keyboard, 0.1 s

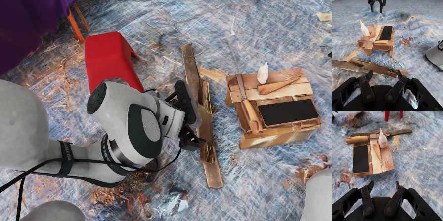R 486 656 530, -43 90 6, 13 -1 99, 74. L 44 668 324, 61 78 16, 24 2 -97, 82. Camera 856, -7 86 51, 100 8 0

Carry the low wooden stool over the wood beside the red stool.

R> a1 f15 w1 q2 j1 L> d13 f12 w1 e1 l1 x1
